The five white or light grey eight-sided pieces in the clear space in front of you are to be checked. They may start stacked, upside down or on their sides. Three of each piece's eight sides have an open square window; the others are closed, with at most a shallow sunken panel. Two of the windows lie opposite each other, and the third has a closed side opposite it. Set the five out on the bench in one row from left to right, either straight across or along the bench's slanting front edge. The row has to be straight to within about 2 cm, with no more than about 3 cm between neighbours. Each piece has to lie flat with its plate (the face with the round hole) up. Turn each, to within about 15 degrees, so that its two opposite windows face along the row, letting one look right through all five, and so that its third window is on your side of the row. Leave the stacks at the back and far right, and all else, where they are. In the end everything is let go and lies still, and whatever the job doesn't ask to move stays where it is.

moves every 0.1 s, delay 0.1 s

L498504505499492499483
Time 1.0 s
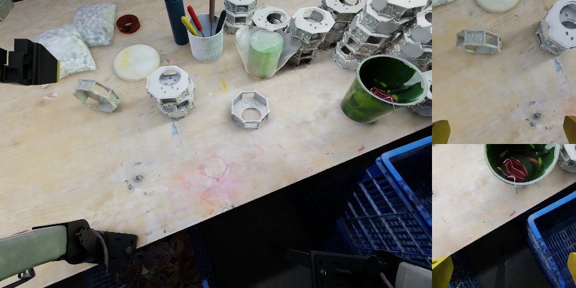C565 R595564296504589545599501488094 L418566314504590543600499492094

L497508509498484499483
L495512515497478498491
L494515518497474498500
L492516521497472498500
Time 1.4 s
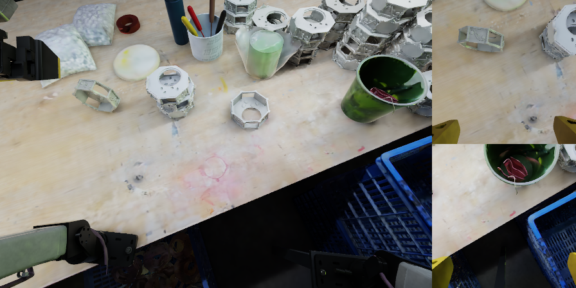C565 R595564296504589545599501488094 L418568316501591541600497504078

L491515522498471498500
L491515524498470498500
L490514525499470499500
L490513526499470499500
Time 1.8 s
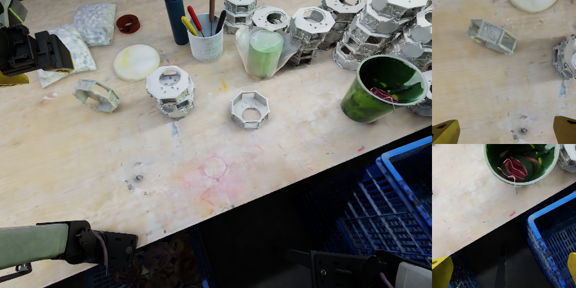C565 R595564296504589545599501488094 L416575322493594534595497530078

L490511527501470499500
L489510527501470500500
L490511526501470500500
L490513526500471500500
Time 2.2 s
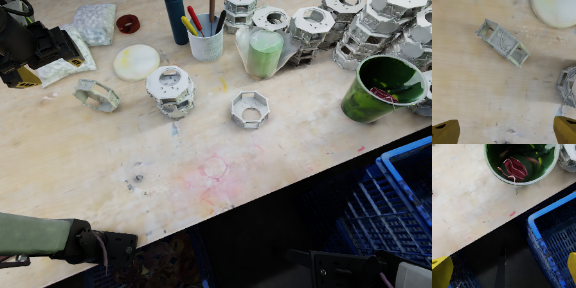C565 R595564296504589545599501488094 L414581330485595528584497554078

L490514525500471500500
L490516523499471500500
L490516521499470500500
L490518518498470500500
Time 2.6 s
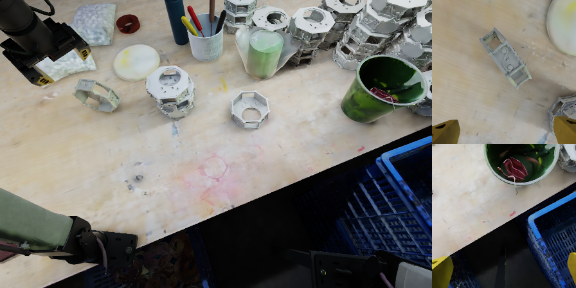C565 R595564296504589545599501488094 L412587339480596521566497575078

L490518515497471500500
L492512507497478500500
L491512504496480501500
L491510501496481501500
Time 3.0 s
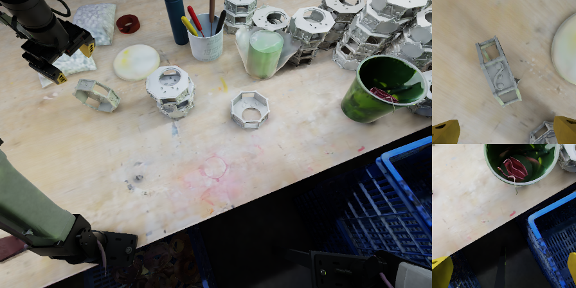C565 R595564296504589545599501488094 L410593346478596516546496588078

L491511502496482501500
L492510498496486501500
L493509496495487501500
L492507496496488502500
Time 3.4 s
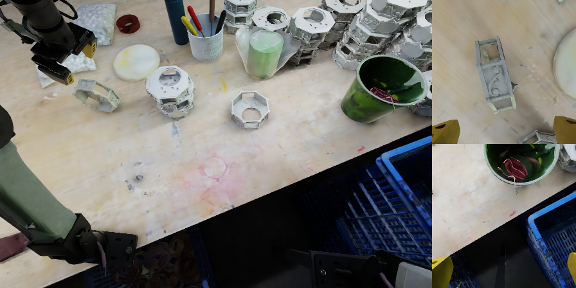C565 R595564296504589545599501488094 L410596348477597511534497594078

L491508497496488502500
L491510496495489502500
L491509496495489502500
L491509496495489502500
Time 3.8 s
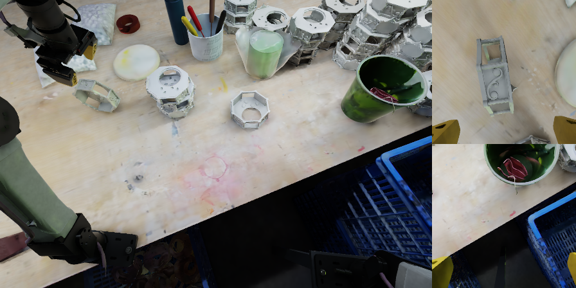C565 R595564296504589545599501488094 L409599349477597508525497597078

L491506495496491502500
L492503493496494502500
L493501493496496502500
L494500493496497502500
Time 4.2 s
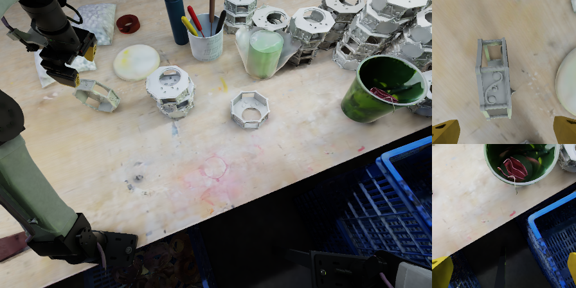C565 R595564296504589545599501488094 L409601350477597507519498598078

L494500493496497502500
L494501493496498503500
L494501494496498502500
L496502495497499502500
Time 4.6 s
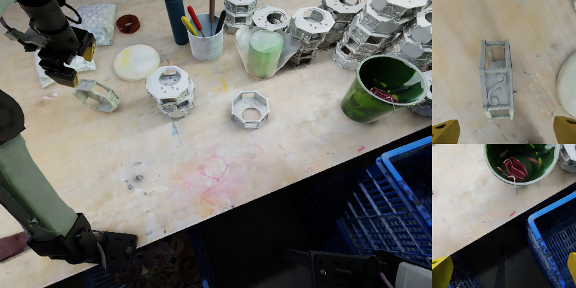C565 R595564296504589545599501488094 L408600349476597505517499598078

L498501497
hold
hold
hold
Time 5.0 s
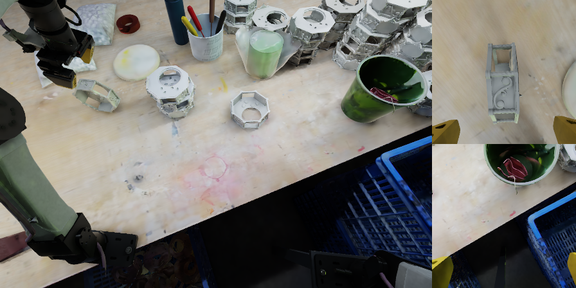C565 R595564296504589545599501488094 L407601348475597503516502599078

hold
L499510500
L496520499
L494527500
L492524504503501500500
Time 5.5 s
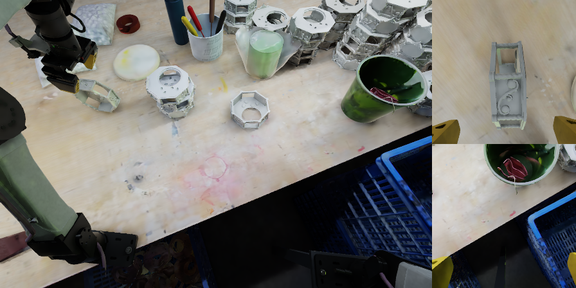C565 R595564296504589545599501488094 L407606346475597498516506599078

L492517509506501500500
L493513511507502500500
L496504510506502500500
L498498509506502500500
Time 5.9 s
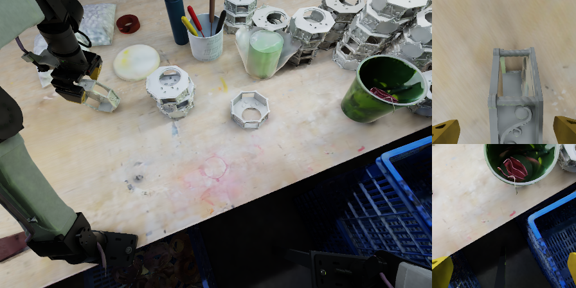C565 R595564296504589545599501488094 L404614346475597497515507599078

L499494507505502500500
L500494505504502500500
L500494503504501500500
L500494503503501500500
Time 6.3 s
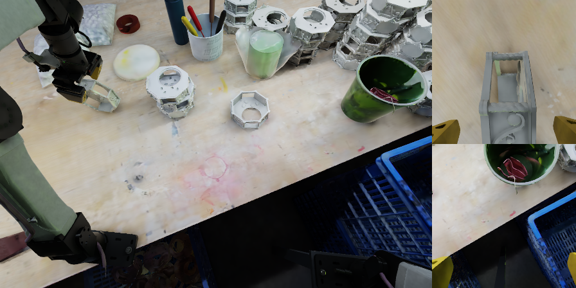C565 R595564296504589545599501488094 L404615347475597499515505599078

L500494502503501500460
L500493502503501500460
L500493501502501500460
L500496501501500500461
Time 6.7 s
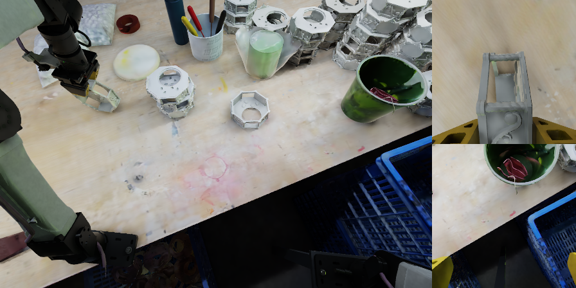C565 R595564296504589545599501488094 L404614348475597502516503599037

L500499500500500499464
L500500500500500499464
L500500500500500499464
L501485500
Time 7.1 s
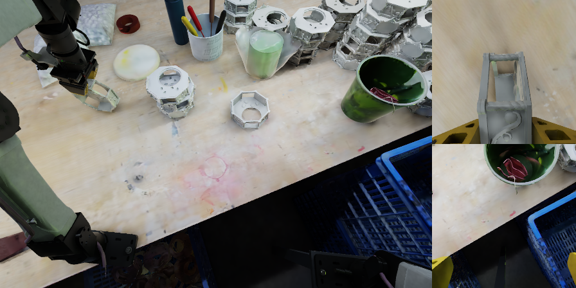C565 R595564296504589545599501488094 L404614348475597502517502599036

L501470500
L501465501
L502464499
L502469493496500499490
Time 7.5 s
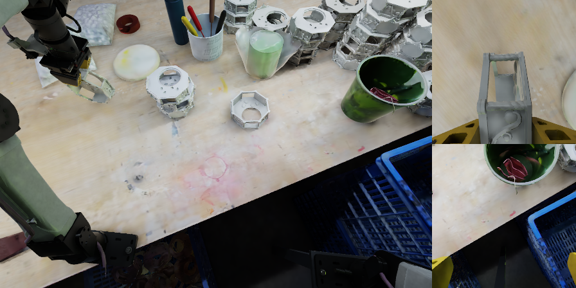C565 R595564296504589545599501488094 L403604350474596506517498599036

R495502502498500503464 L510470490499502499490
R490504504496501505464 L518473489502505499490
R486506506494502508480 L525474487504507499490
R486504506495501507500 L523474490505507499490
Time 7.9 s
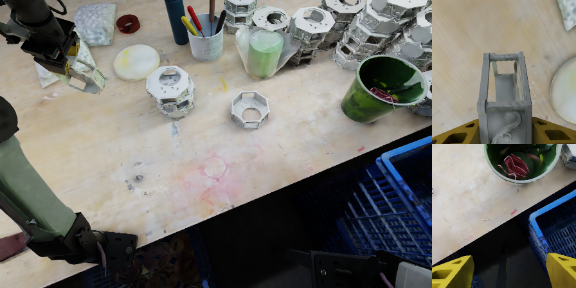C565 R595566296503590542599503488059 L404593348474596510518495598036

R484503507495501508500 L528471493509508499490
R480503507495501509500 L531475493510508500490
R476504509494501510500 L535475493512509500490
R480503506495501509500 L529480499511507500490
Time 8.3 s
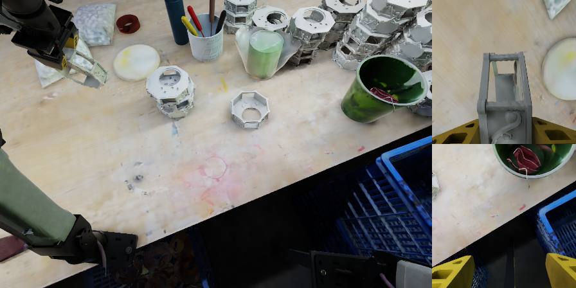C565 R591568298498593537599507486058 L412584344475595519526487596036

R480504506495502509500 L529480501513506500490
R478504507495502510500 L532482502514506500490
R473505510494502511500 L538482499515507500490
R478504508495502510500 L531483503513505500490
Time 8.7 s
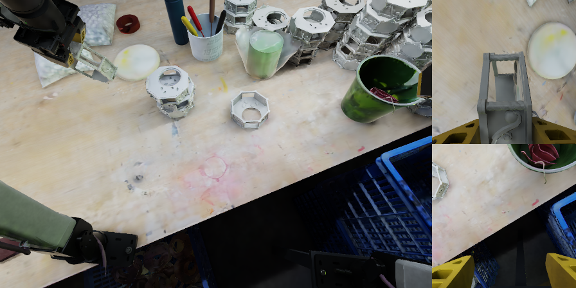C565 R585570301492595531598513484058 L422578341478592532534477591036

R478504508495502510500 L530484503515504500490
R476504508494502510500 L532487503515503500490
R471505511494501511500 L538488500516505501490
R476504509495501509500 L533487504515504500490
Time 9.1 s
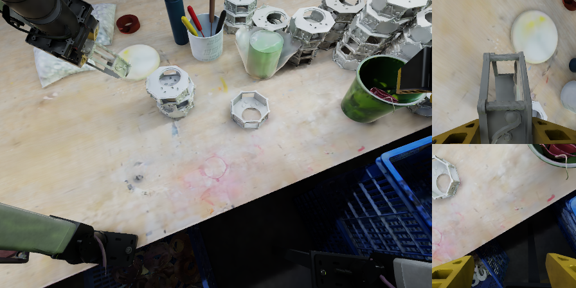C565 R580572304486595526596520481058 L433574338481588543542468585036

R476505508494502510500 L532488505516503500490
R474504509494502510500 L534490505517502500490
R470505511493502511500 L540492502518504500490
R474505508494501510500 L535491504516503499490
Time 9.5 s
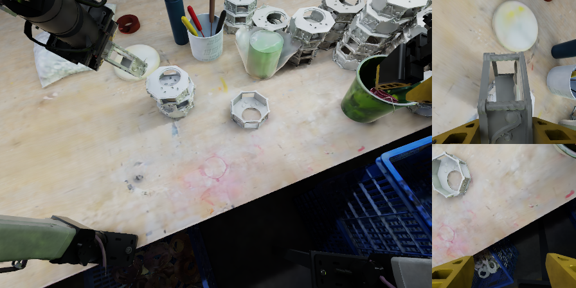C565 R573574307479596521594525479058 L444572335484583554549459577036

R474506508494502510500 L534490505518502498490
R473505509494502510500 L535492506519502498490
R469506511493502511500 L541495503520504498490
R474505510494501510500 L536493504517503497490
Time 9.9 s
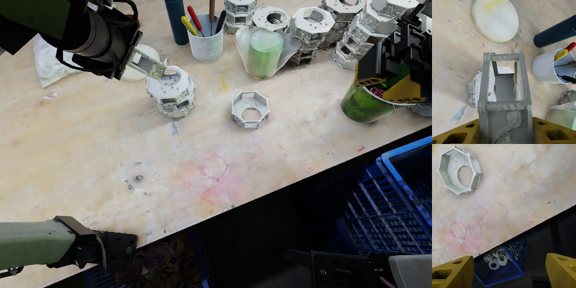C565 R567577310473595516592530476058 L455572332488576564555451568036

R474506509494501510500 L536493506518502497490
R472505510494502510500 L537494505520502496490
R467506512494502511500 L543498501521504497490
R473505510495501510500 L536495503518503496490
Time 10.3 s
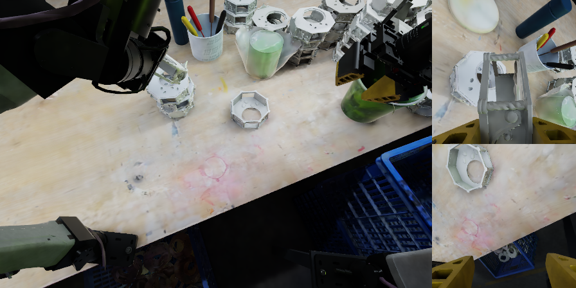C565 R560580313466594510589535472058 L467575330493567574560444557036

R473506511494501510500 L535494505519503495490
R472505512494502511500 L536495505521503495490
R466507514494502512500 L542501501521505496490
R462510513492502514500 L547504499522507496490
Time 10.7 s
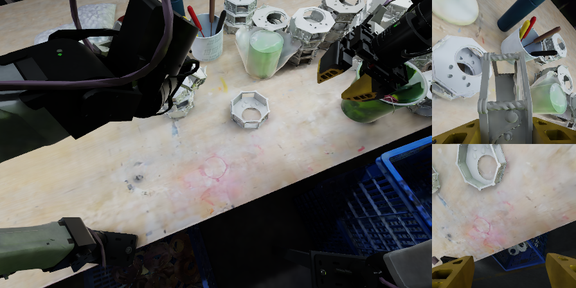C565 R553583316460591505586540468058 L477579328499557582564437545036

R460511515491502514500 L546504501523507495490
R466508514493502513500 L538502504521504495490
R464509513492502514500 L538505505521505495490
R463509511491502515500 L537506504521505494490
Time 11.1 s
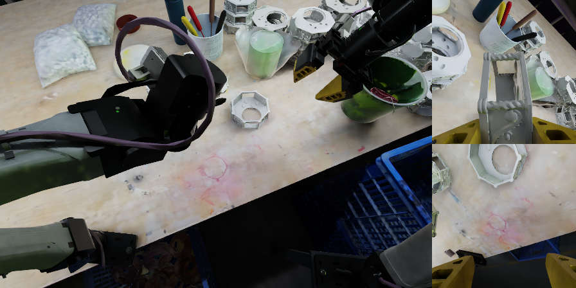C565 R544588320451587499581545463058 L489584325507544590567431528036

R468506510493502513500 L530504503517504495490
R469507509493501513500 L528503502516504495490
R472506507493501513500 L524499503516504494490
R473506507493501512500 L522503501515504494490
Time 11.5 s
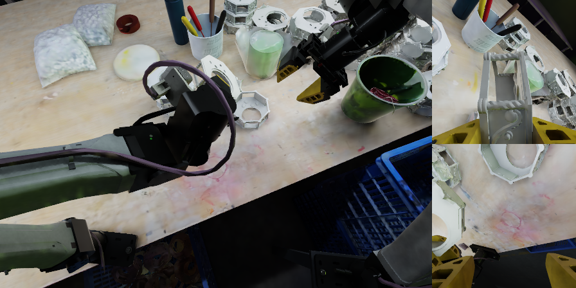C565 R536591322443582494576550457058 L496590324513532594569429515036

R477504505494501510500 L519502501511503495490
R479503504495501510500 L517499501510503495490
R481501503496501509500 L515497500510503494490
R483502502495500509500 L513501499509503495490
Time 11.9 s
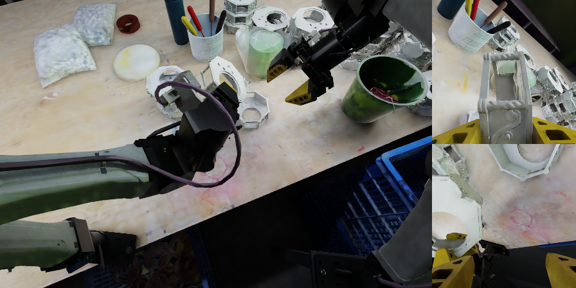C565 R531593324437577491571553454058 L500592325517524596568427506036

R484506501494500508500 L513505499508503496490
R484508501494500508500 L513504499507503496490
R484507501494500508500 L513503498507503496490
R484506499494500507500 L512502497507503496490
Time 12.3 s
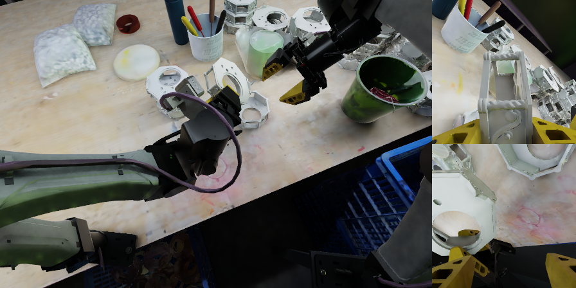C565 R528594325433574490568555452058 L501595325519519596568427501036

R487506498494499506500 L510501497506503496490
R490505497495499505500 L509499498504502497490
R492504497496499504500 L508498498503502497490
R493503497496499504500 L508499498503501497490
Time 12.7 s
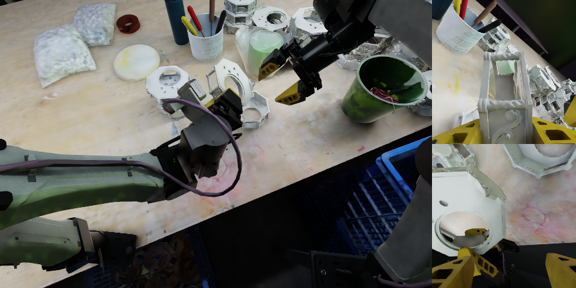C565 R526595325431572489566556450058 L502596324520516597568426498036

R493504497496499503500 L508499498503501497490
R493504497496499503500 L508499498502501497490
R494504497497499503500 L506499499502501497490
R496502498498499502500 L503497500501501497490
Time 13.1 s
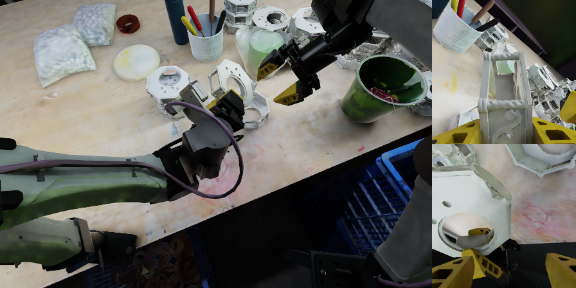C565 R525595325430571488566556450058 L503596324521515597567426496036

R498500498 L502497501
hold
hold
hold
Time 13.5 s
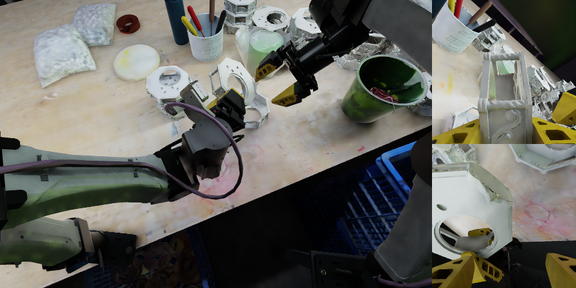C565 R525596325429569487565557449058 L504595324522513597565425495036

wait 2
R488505498501501500500
R476510496
R471515495
R473510499504502501500
